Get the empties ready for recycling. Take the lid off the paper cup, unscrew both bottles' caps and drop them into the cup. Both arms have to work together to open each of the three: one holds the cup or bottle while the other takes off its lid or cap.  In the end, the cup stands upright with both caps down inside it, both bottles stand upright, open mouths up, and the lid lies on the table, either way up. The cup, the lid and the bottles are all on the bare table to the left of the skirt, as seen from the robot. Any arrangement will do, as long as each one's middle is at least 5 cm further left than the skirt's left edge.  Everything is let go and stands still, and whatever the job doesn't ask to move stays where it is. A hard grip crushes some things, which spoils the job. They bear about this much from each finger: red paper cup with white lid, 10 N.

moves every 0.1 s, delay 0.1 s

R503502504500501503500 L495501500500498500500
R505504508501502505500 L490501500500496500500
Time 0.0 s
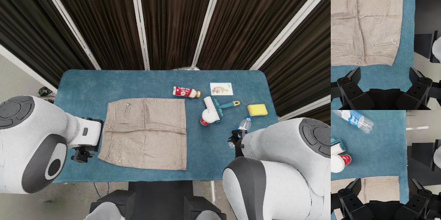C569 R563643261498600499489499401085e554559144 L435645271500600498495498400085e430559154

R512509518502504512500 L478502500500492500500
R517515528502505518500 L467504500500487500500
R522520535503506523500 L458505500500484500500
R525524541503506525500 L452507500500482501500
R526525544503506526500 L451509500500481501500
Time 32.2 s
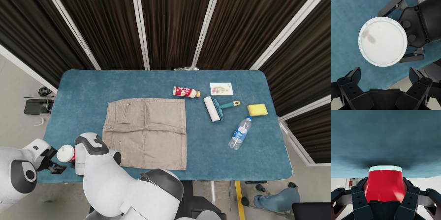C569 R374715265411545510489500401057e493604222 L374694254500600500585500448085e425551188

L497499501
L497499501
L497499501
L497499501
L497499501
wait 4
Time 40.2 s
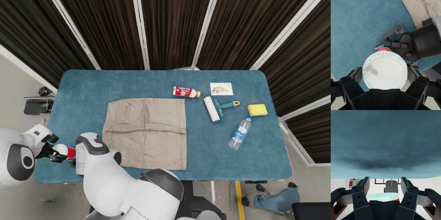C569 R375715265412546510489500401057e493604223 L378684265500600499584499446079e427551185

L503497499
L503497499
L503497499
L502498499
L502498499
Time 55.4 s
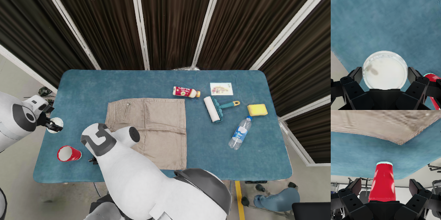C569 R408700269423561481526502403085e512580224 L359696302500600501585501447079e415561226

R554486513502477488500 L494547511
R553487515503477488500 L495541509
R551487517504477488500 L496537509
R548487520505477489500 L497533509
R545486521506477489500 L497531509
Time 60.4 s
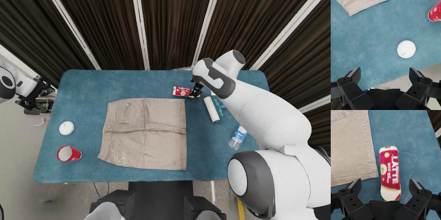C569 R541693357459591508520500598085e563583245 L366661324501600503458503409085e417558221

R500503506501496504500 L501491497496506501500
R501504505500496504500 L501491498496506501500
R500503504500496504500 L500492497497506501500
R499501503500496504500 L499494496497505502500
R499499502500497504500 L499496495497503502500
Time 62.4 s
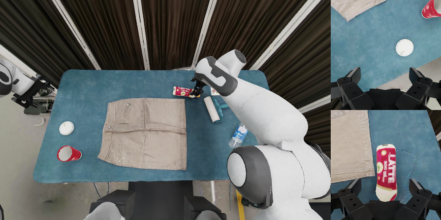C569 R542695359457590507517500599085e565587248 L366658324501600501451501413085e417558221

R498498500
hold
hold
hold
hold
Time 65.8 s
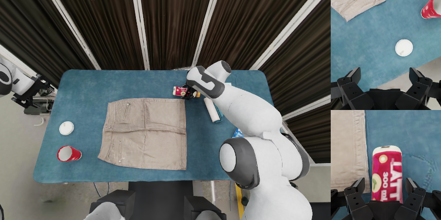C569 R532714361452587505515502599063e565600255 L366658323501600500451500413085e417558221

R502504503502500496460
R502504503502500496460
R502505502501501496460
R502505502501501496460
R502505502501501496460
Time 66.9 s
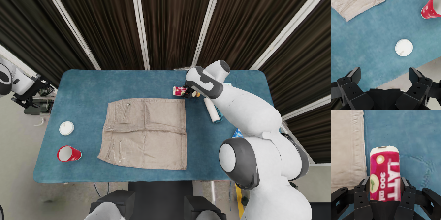C569 R532714362454588506514500599051e565600255 L366658323501600500451500413085e417558221

R502505499
R502505499
R502505499
R502505499
R502505499
R502505499
R502497499
R502489499
R502474499500502499490
R502459498
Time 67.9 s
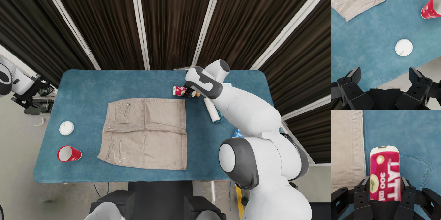C569 R532713362455589507515500599051e564599254 L366658323501600500451500413085e417558221

R502451497500503499490
R501446494499508499490
R500445489498513500490
R499453485497518500490
R499460484497523500490
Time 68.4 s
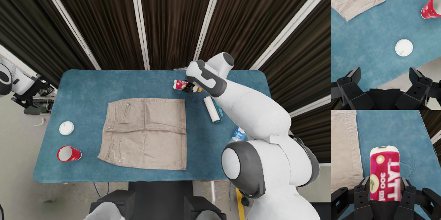C569 R532698366457589513526498597051e563592250 L366658323501600500451500413085e417558221

R499466483498526500490
R499470483498528500490
R499471482498528500490
R499470482498528501490
R498469482498529501490
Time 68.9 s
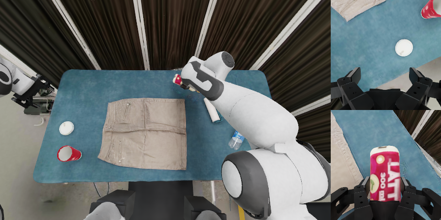C569 R530689366464590526555498584051e558582245 L366658323501600500451500413085e417558221

R497469482498529501490
R495470481498529501490
R494471481497529500490
R492473480497529500490
R492475480497529499490
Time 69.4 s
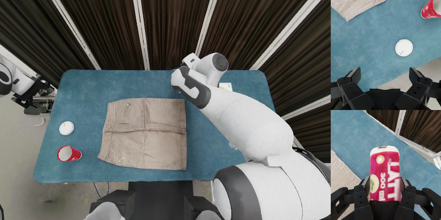C569 R526681364474590535580499560051e550576239 L366658323501600500451500413085e417558221

R490478480497529499490
R490480480497529499490
R489483480497529500490e480484477
R489485480497529500490e481486479
R489489480496529501490
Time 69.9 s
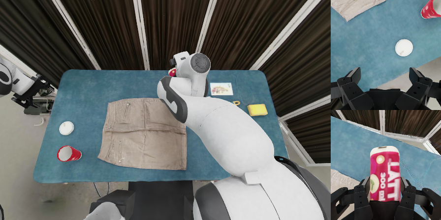C569 R518676361489591539595499530051e540573233 L366658323501600500451500413085e417558221

R489491480496530501490
R488493480495530501490
R488495480494530501490
R488498481493529501490
R488499484492529501490
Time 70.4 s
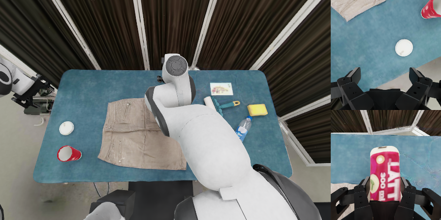C569 R508675356501592538600501496051e531572229 L366658323501600500451500413085e417558221

R488501487492530500490
R487501490492530500490
R485502492493530500490
R484503492493530501490
R483503492492530502490
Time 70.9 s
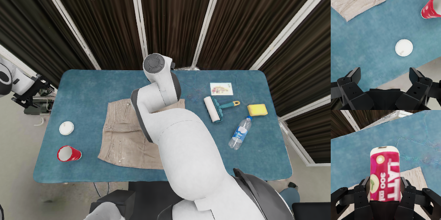C569 R498676351510595530593502463051e523575227 L366658323501600500451500413085e417558221

R483503492492530502490
R481502492491530504490
R478502492491530505490
R475502491491529506490
R474502490491529507490
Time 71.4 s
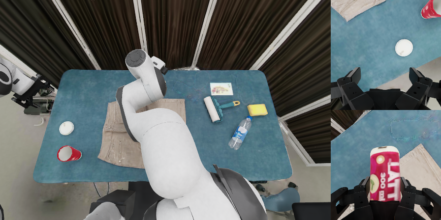C569 R490678348514597519578501437051e517580229 L366658323501600500451500413085e417558221

R472503490491529508490
R471502489491528509490
R469502489491528510490
R467502488491527512490
R465502487491527513490
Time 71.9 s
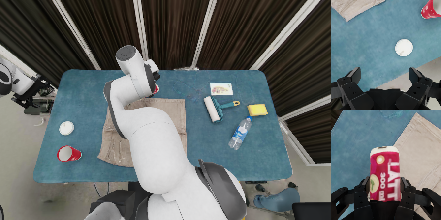C569 R477681344509599508550502414051e513586231 L366658323501600500451500413085e417558221

R463502486491526514490
R462501485491526515490
R461500485492525516490e504502505
R460500485492524518490e505498503
R459499486493524519490
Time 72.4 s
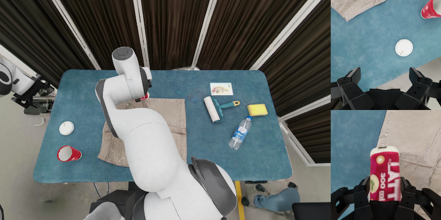C569 R462684339495600501522502403051e511589232 L366658323501600500451500413085e417558221

R458499488495523521490
R459499488497523522490
R459501486498521523490
R459501483498520523490
R460499480499519524490
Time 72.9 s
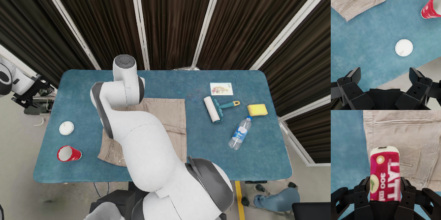C569 R446687336474596503499503400051e510589232 L366658323501600500451500413085e417558221

R460496479499518525490
R461494479500516525490
R463493479501514525490
R464494481503511526490
R466495483504510526490
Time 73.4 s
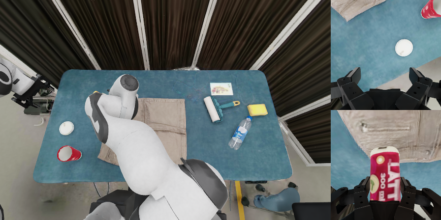C569 R425691330446583514477502403051e509589231 L366658323501600500451500413085e417558221

R467497486506508526490
R466499489507507525490e517510522
R465503494508505525490e516520528 L505501501500500500477
R462506498508504525490 L510501502500500500477
R460509506508503523490 L522502503500500501480
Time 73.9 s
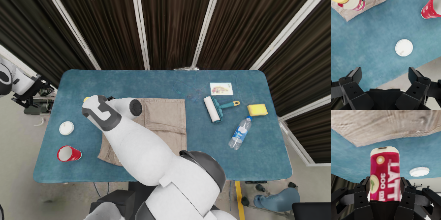C569 R411694323425561524469499405051e511594236 L366658324501600500451500413072e417558221

R458511510508503519490 L533503504500500501490
R457513512506502514490 L541506504
R456511511505501510490 L541507503
R462506511504501507490 L533507501
R466504511503501506490 L525508499
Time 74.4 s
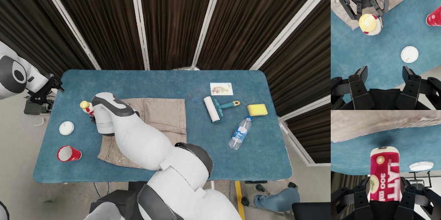C569 R400701323418550528467499405051e510605241 L378660326501600498449499414062e419558222

R471502511503501505490 L518509498
R476501512503501504490 L515509497502498501500
R480501511502501503490 L513508497
R483500511502501502490 L512507498
R486498509 L510504498
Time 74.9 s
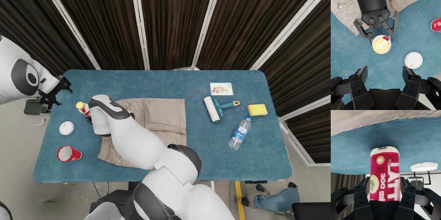C569 R392705324416547528468499405051e505614241 L385663327501600498449499414062e421558222

R487499508 L509504498
R488500507 L508505498
R488502506 L508506498
R489503505 L507505498
R491503504 L506503498
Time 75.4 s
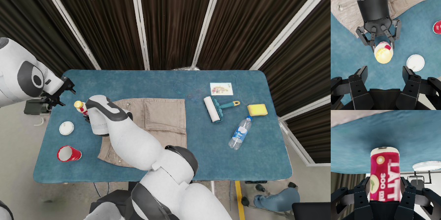C569 R389706326416546529467499405051e504618241 L387665327501600498449499414062e421558222

R493503503 L504501499
R495503502 L503500499
R497503502 L502500499
R497503501 L502500499
R497503501 L502500499
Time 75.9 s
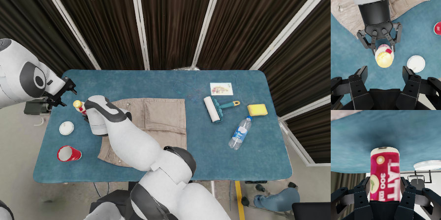C569 R388706326416545529467499406051e503620240 L388665327501600499450499414062e422558221

R497503501 L502500498
R498503501 L502500498
R498503501
R498503501
R498503501
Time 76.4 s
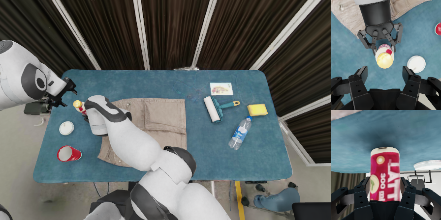C569 R388706326416545529467499406051e503620240 L389666326500600500451500413062e422557221

R498503501
R498503501
R498503500
R499503500
R500503500
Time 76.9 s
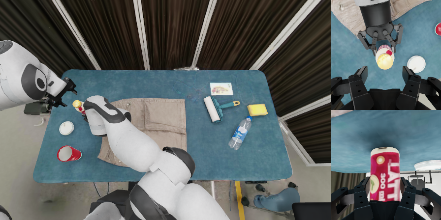C569 R387706327416545529467500406051e502620240 L389666326500600500451500413062e422557221

R500503500
R501503499
R501503499 L499504500
R501503499 L499508500
R501503499 L499518501
R501503499 L499527501
R501503499 L499533502
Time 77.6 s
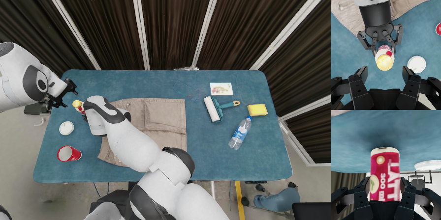C569 R387706327416545529467500406051e502621240 L389668326500600501451500413062e422558221

R501503499 L499537503
R501503499 L498534504
R501503499 L498530505
R501503499 L498522505
R501503499 L498515505
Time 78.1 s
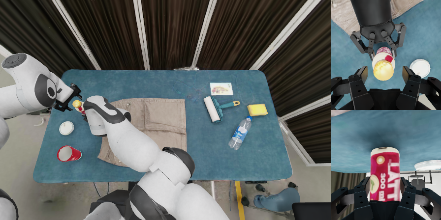C569 R387706327416545529467500406051e502621240 L389678325500600500451500413062e421559224

R501503499 L498510505
R501503499 L498506505
R501503499 L498505505
R501503499 L498505504
R501503499 L498505504499500500460
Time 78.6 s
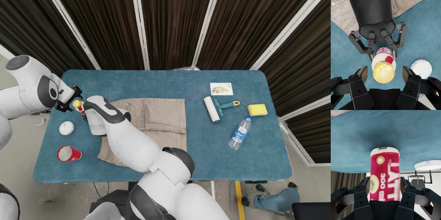C569 R387706327416545529467500406051e502621240 L389679325500600500451500413062e421560225

R501503499 L498505504499500500460
R501503499 L498505504499500499460
R501503499 L499505504499500499460
R501503499 L498506503499499499460
R501503499 L498506502499499499464
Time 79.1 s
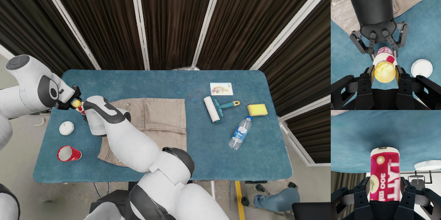C569 R387706327416545529467500406051e502621240 L389679326499600501450501413036e421560226

R501503499 L498506502499499499464
R501503499 L498506502499499499464
R501503499 L498506502
R501503499 L498506502
R501503499 L498506502
R501503499 L498506502
R501503499 L498506502499486499490
R501503499 L498506502499472499490
R501503499 L498506502499451499490
R501503499 L498505502499436499490
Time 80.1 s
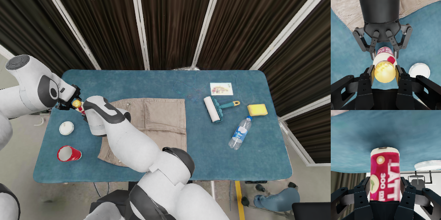C569 R387706327416545529467500406051e502621240 L389679326499600501471501404036e421560226

R501503499 L498505502499429499490
R501503499 L498505501499445499490
R501502499 L498504501499443499490
R501502499 L498504500499436499490
R501503499 L498503500499429499490
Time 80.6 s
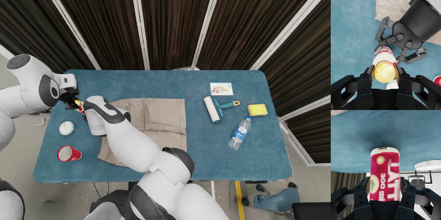C569 R387706327416545530467500406051e502621240 L389679327499600501541501409036e422560226

R501503499 L498503499499446499490
R501502499 L498503499499443498490
R501502499 L499502498499437498490
R501502499 L499503498499429498490
R501502499 L499506497499446499490
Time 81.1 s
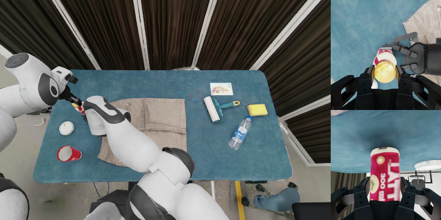C569 R387706327416545530467500406051e502621240 L388678327499600502597501474036e423560227

R501502499 L500507496498443499490
R501502499 L500507497499437498490
R501502499 L500507497499427498490
R501502499 L501504497499437498490
R501502499 L502502497498450498490
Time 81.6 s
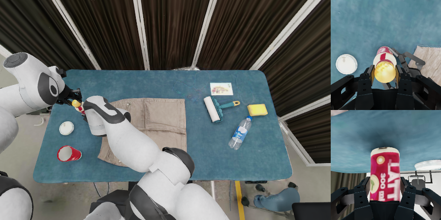C569 R387706327416545530467500406051e502621240 L388677327499600502586500551036e425560227

R501502499 L502496497498464498490
R501502499 L503490497498472498490
R501502499 L503485497498482498490
R502502499 L503479498499490498490
R502502499 L503478498499495498490
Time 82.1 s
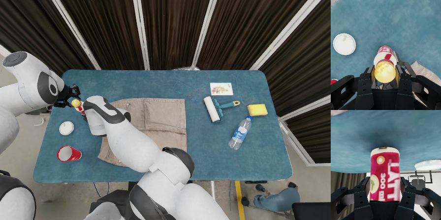C569 R387706327416545530467500406051e502621240 L388676327498600500563501578036e426560227

R501503499 L503477498
R501503499 L503480497
R502502499 L504484497
R501502499 L504487497
R501502499 L504489497
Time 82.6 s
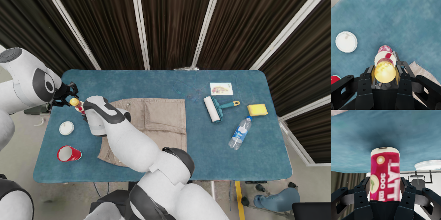C569 R387706327416545530467500406051e502621240 L387673327499600500561500579036e426559226

R502503499 L504489497
R501502499 L503490498
R501502499 L502492499
R501502499 L501495499
R501502499
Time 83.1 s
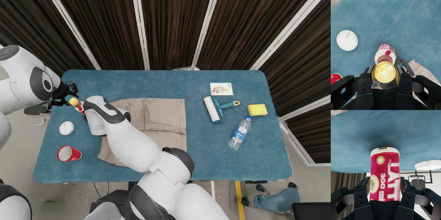C569 R387706327416545530467500406051e502621240 L388670327500600500561500579036e426559224

R501502499
R501502499
R501502499
R501502499500500499534 L499501495500503500490
R501502499500500499534 L498501490500505500490
R501502499500500499534 L496501476500510500490
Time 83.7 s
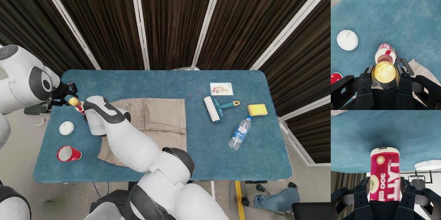C569 R388707327416546530466500406058e502621240 L388670326500600500562500579036e426558223

R500499499500500500527 L495500463500515500490
R502489499501500501518 L493499452500519500490
R506483499501500502509 L493498446501521500490
R517476495 L493497445502522500490
R529470490 L493497445503522500490
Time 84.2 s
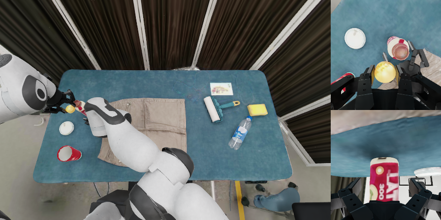C569 R389710326417547530466500406085e503620240 L386670313501600497575502566036e425555215

R539463485 L493498445504522500490
R544458480500499501500 L493498446504522501490
R547455476499498498500 L493499446504523501490
R547455472497497495500 L494499447504523501490
R549458470496497490500 L494501448504523501490
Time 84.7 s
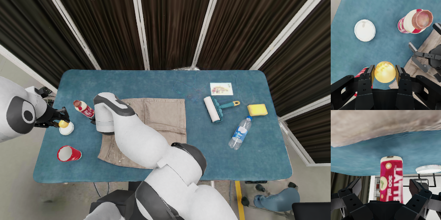C569 R402703326419550532464501407085e509607241 L383670294501600496589501546036e423552199

R551462468494497486500 L494502449504522501490
R554467469493498484500 L494508451504522500490
R555471470492499483500 L495512453504522500490
R558476472491500483500 L495518459505521501490
R561480474491501483500 L496523465505520501490
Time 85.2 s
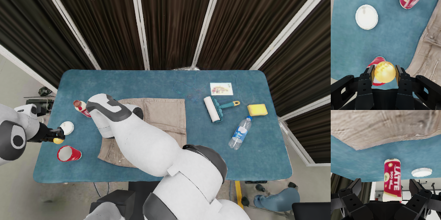C569 R417694322430566528465502406085e515591237 L381673276501600496597500523036e422551186

R564484476491502483500 L497525472504519501490
R564486476491503483500 L498525478504517501490
R563487474490503484500 L497523484503515502490
R563488473489503484500 L496522488503514502490
R563488473488503485500 L495520491503512502490
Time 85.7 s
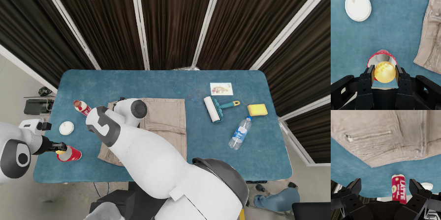C569 R434692321446580527461504408085e517580229 L381681268502600498600498507036e422552182

R564489473488504485500 L494519492503511502490
R564489474488505486500 L494516494502509502490
R564490474488506487500 L494513496502508502490
R564490473487507487500 L494509498501506502490
R564491473487507488500 L494506500501505502490
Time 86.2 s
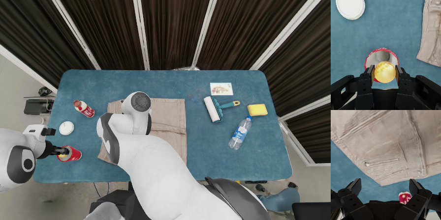C569 R452689320464591523456505410085e519573221 L381686265502600499600498498036e421552183

R563491473487508488500 L494505501501504502490
R563492473487508489500 L494504502502503503490
R563492473487509489500 L494504502502503503526
R562493473486509490500 L494504501502503502526
R562493472486510490500 L495504501501503502526
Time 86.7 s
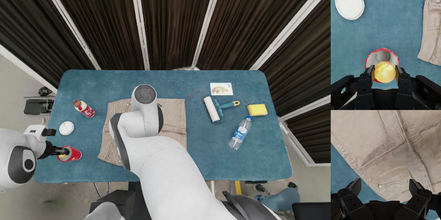C569 R471687319482597517449506414085e522568216 L381686265502600499600498497040e421552183

R561493472486510491500 L495504501501503502519
R560493472487511491500 L495498501501505502510
R560493471487511492500 L495493501502508502500
R559493471486512493500 L495484501502514502500
R559494470486512493500 L495476501502520502500
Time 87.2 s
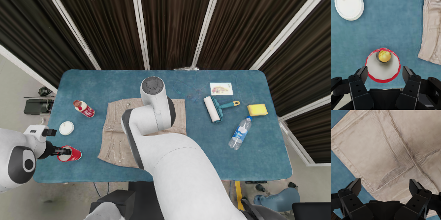C569 R492685318498600509438506421085e526565215 L380686265501600499600499492062e421552182

R558494470486513494500 L496470501501525501500
R557494470486513494500e526487495 L496467501502528501500
R556494470486514495500e526488496 L496468503502529501500
R557493471486514496500 L496469503502530501500
R556492472486514497500 L496471504501530501500
